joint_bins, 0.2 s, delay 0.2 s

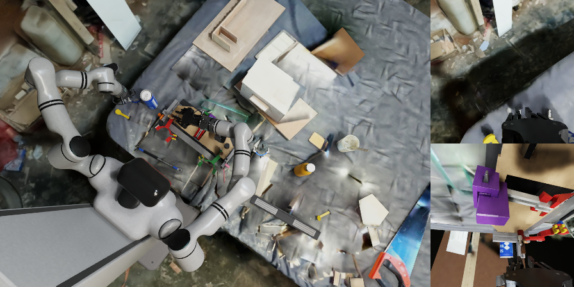R joints 71 100 -129 -37 -43 -70 265, 334 125 154, -24 86 -46, -96 -27 0, 19. L joints -43 -42 158 105 -77 -51 -107, 274 399 29, 11 15 -98, 85 -53 1, 18. Camera 179 -200 1321, 14 11 -98, 63 -78 0

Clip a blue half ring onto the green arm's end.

128 128 128 128 128 128 128 74 129 125 129 125 130 130 128 71
